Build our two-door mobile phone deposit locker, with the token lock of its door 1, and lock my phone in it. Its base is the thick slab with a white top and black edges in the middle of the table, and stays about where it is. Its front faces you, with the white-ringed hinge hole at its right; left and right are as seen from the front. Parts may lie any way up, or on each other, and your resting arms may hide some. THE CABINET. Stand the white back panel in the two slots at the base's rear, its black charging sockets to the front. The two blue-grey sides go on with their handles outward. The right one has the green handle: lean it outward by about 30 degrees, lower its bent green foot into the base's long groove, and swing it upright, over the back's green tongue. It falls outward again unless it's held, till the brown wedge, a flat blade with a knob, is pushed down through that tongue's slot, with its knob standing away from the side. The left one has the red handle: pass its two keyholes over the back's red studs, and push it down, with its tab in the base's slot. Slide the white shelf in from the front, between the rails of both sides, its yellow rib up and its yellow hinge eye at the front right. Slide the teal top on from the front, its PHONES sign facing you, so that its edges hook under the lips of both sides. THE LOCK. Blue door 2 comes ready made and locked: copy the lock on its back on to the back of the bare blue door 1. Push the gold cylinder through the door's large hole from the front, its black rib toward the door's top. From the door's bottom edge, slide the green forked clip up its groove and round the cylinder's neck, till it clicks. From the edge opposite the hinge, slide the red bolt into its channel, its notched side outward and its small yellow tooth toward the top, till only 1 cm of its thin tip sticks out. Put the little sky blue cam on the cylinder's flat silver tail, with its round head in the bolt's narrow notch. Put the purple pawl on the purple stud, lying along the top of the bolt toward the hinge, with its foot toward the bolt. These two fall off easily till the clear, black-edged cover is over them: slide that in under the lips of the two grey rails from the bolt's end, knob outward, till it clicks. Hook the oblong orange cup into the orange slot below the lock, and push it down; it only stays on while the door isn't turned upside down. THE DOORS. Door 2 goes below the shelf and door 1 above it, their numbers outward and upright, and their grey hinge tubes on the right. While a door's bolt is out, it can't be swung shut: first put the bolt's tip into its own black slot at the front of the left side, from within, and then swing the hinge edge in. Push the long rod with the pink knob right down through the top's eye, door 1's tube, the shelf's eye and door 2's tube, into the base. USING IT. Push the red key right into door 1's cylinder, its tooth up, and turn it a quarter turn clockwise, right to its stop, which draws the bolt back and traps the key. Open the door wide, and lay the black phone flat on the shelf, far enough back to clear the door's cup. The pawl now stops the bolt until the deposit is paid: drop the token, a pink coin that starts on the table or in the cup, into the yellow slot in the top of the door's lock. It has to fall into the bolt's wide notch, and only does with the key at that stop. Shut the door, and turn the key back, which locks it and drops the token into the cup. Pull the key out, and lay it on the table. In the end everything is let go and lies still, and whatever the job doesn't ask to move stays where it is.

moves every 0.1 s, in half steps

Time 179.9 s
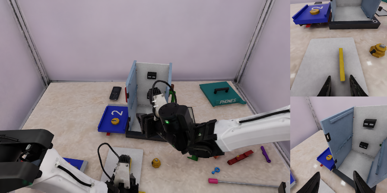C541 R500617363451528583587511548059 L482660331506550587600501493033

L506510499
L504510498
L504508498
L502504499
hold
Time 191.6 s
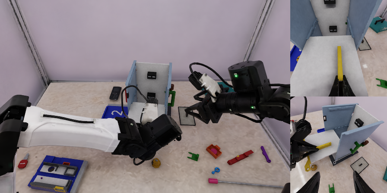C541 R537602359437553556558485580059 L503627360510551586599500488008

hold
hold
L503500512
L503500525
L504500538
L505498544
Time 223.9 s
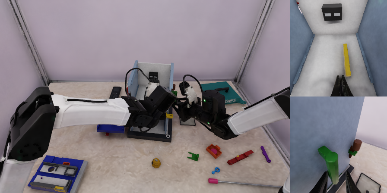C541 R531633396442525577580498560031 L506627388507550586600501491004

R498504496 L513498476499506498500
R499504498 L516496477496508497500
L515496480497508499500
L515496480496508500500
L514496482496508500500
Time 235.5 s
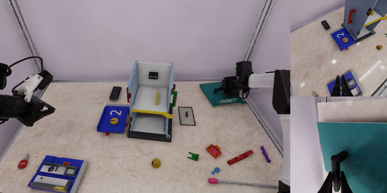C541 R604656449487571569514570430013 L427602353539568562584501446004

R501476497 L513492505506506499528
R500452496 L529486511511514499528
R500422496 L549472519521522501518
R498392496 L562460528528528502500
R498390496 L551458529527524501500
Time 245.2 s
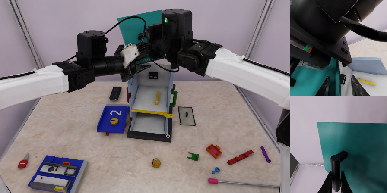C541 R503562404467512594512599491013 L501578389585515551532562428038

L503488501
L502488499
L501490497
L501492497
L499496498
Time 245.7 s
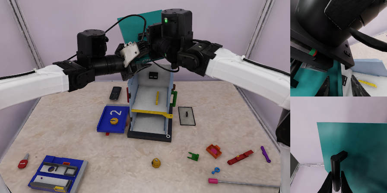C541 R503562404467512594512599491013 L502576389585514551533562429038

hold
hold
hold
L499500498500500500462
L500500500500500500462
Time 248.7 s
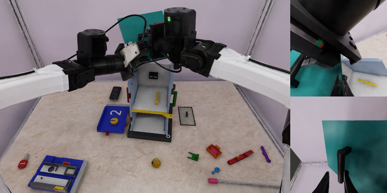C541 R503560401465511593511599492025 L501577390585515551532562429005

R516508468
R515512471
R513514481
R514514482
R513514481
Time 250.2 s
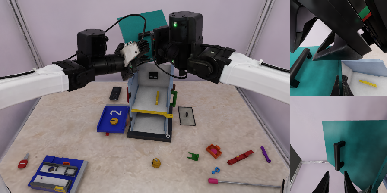C541 R506561394466512593511599492025 L501576390585514551533563429005

R504502498
hold
hold
hold
hold
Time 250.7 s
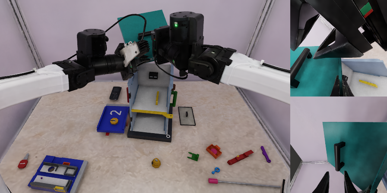C541 R507560394467511594511599492025 L501576390585514551533563429005

R500496491501496493535
R503492483504492485535
R509486467510486473522
R514484454515482462500
R517488446520478453500
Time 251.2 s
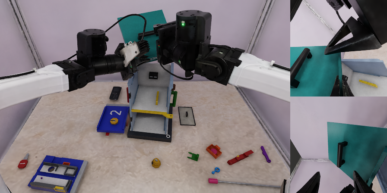C541 R510558389465510593519598496059 L501576390585514551533563429005

R515490442522474448500
R511502444523474445500
R509508445526474446500
R508522446525474444500
R506530446527474445500
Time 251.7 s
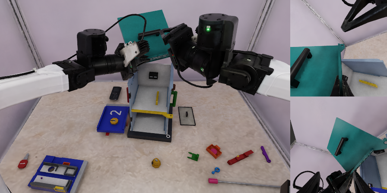C541 R515558378456510589545589512059 L501576390585514551533563429005

R506534451528474447500
R507540453529474449500
R505548454531474448500
R504554456532474450500
R500564458532474450500 L490486483491504500495
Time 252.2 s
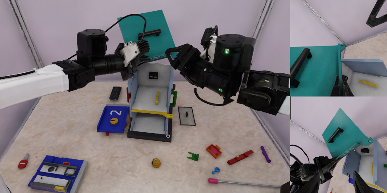C541 R521567369449512585565570530059 L501576390585514551533563429005

R499572461533476452500 L481472465483508497495
R497576466533476453500 L473462438472516498495
R496578469532478456500 L464448413464520495495
R492556477528482465500 L463438411468520493495
R492556479527482468500 L462444405466522494495
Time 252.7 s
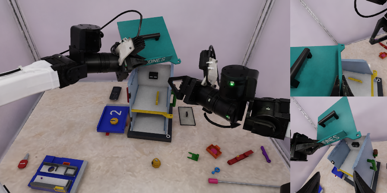C541 R524583363443514581577545545059 L499573381588520543528551419005

R494558478528482469500 L464464404463524495495
R497564479524484471500 L468488413462522498495
R499570478523484469500 L471506410459524502495
R497568479524484471500 L472516407459524502495
R500572480524484471500 L475526404459526502495
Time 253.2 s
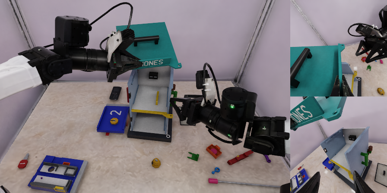C541 R526598359441516579580526554059 L496569369592524530520536409005

R503576479524484471500 L474542397457528502495
R504572480525484473500 L477554394455530503495
R504560480524484476500 L479554399457530502495
R499542485520486482500 L482556396459532502495
R497526488518488487500 L485554392462534500495
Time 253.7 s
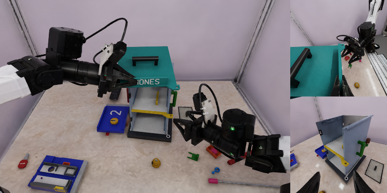C541 R530613355439519577579507561059 L493577355595529512508517402005

R496518491515490491500 L484554390465534501495
R495514494512492492500 L488536413473528499495
R491508495508492494500 L488532428479524497495
R488502497505494496500 L489532439483520497495
R488502497503494496500 L489538443486518498495
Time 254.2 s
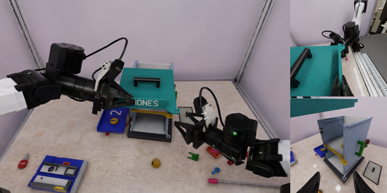C541 R531615355438517577578502562059 L492585344595530498496505400005

R488504499503494496500 L489532448488516497495
R490506498503494496500 L491516458491514495495
R491506500501494497500 L489514468494512496495
R493508499 L492512473494510496495
R496508500 L492518473495510498495
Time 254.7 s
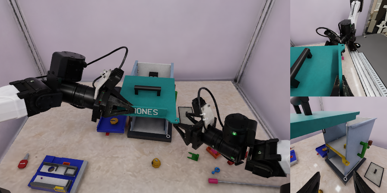C541 R529615354436516575576501565059 L492589341596529494493502400005

R498506501 L491524476495508498495
L491524476495508498495
L491522476495508498495
L491514476495508498495
L491508476496508497495
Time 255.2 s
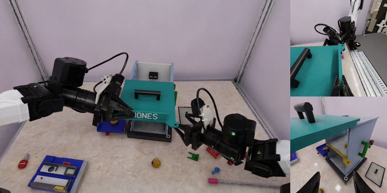C541 R529616354435517575576501565059 L492592341596529494493502400005

L491504476496508497495
L491504476495508498495
L491504476495508498495
L491504476493508499495
L492504477496508500495
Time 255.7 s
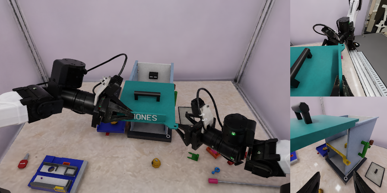C541 R529616354436517575576500565059 L491592339596528492492501400005

L495502485496506500495
L496504491
L498508496
L499508498
L499506503
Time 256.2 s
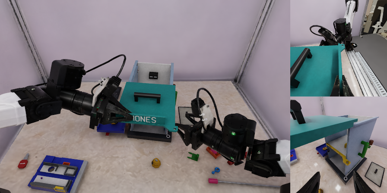C541 R529616354436517575576500565059 L491592338596527490489501401005

L499504503
L499504503
L499504503
hold
hold
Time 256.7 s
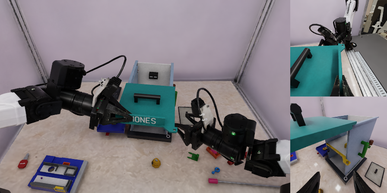C541 R529616354436517575576500565059 L491593337596528489489499401005

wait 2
L499498507
L497494512
L497494512
L498492510
L498492510
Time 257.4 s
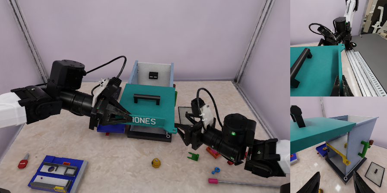C541 R529616354436517575576500565059 L491593337595528489489499401005

L498492510
L500492509
L501492511
L500492509
L502494508
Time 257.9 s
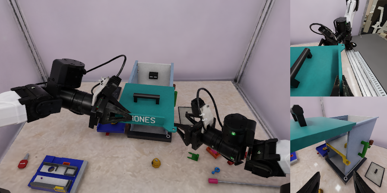C541 R529616354436517575576500565059 L490593338595528489489498401005

L502496504
L501496502
L503496501
L502496499
L500496500
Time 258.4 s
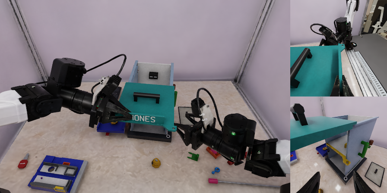C541 R529616354436517575576500565059 L490592339595528489489499401005

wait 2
L500502500
L500504500
L500508500499500498495
L500510500497500499495
L500512500
L499514498
L499516498
L499516498
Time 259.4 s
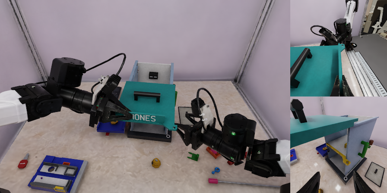C541 R529616354436517575576501565059 L491592339596527489489500401005

L499516498
L499516498
L499516498
L499514498
L500508500
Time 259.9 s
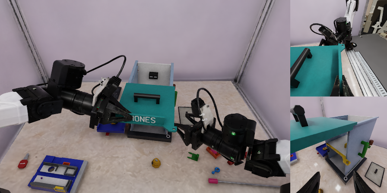C541 R529616354436517575576501565059 L491593339596527489489499401005

L500504500
L500504500
L499504498
L499504498
L499504498
L499504498
L499504498
L500504500
L499504498
L499504498
L500504504
L499504512
L500504518
L502504523
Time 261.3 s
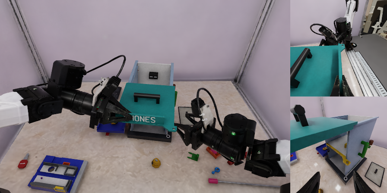C541 R529616354436517575576501565059 L491593339596527489488500401005

L503504530
L503502530
L503500530498498501495
L502498528
L502498523
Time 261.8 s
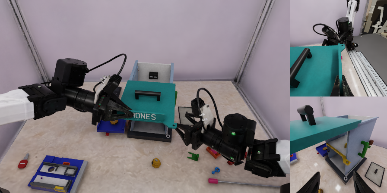C541 R529616354436517575576501565059 L491594342596526488487501401005

L503498525
L504500531
L504500531500496504495
L503502530500494504496
L503504525500494504496
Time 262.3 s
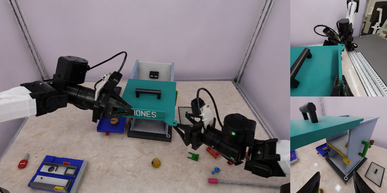C541 R529616354436517575576501565059 L491593344596525487487500401005

L501506522500494504495
L501506522502494504496
L501506522502494504496
L501506522502494504496
L501506517500494504496
L500504513
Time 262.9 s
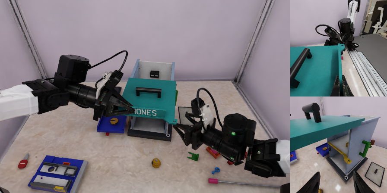C541 R529616354436517575576501565059 L492593345596526488487500401005

L499504507
L500504504
L499504503
L499504503
L500504504
L499504503
L499504503
L499504503
L499502503
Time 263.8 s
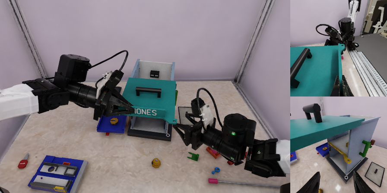C541 R529616354436517575576501565059 L492593346596526488487500401005

hold
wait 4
L496500495497502499496
L491500491497504499496
L488500488497506499496
L485500483496508500496
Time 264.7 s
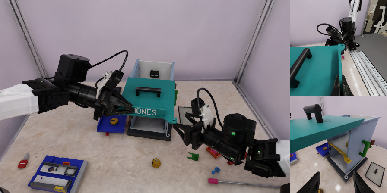C541 R529616354436517575576501565059 L491593346596527489488501401005

L482502480496510500496
L483502477496510500496
L484502475494510501496
L485502472494508501496
L486506475493508499496
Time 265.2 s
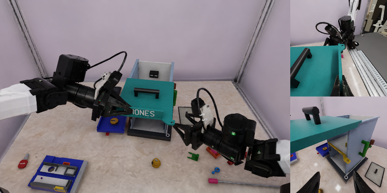C541 R529616354436517575576501565059 L490594346595528488488500401005

L487508477495508498496
L489508476495508498496
L491508476495510498496
L491506476495510498495
L491506476493510499495
L491506476495508498496
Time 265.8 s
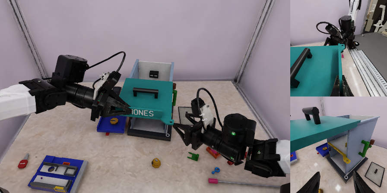C541 R529616354436517575576501565059 L489594346595528489488501401005

L493506477493508499496
L494506478494508501496
L499504483494508501495
L499502485492508502495
L500500487493506499495
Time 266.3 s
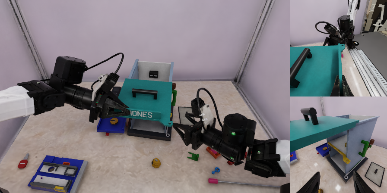C541 R529616354436517575576501565059 L489594345596527488487502401005

L500500487493506499495
L501500488494504501495
L501500488494504501495
L502502490494504501495
L502502495
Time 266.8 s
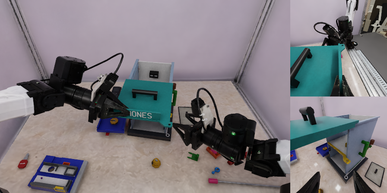C541 R529616354436517575576501565059 L488594344595527487486501401005

L501502497
hold
hold
hold
hold
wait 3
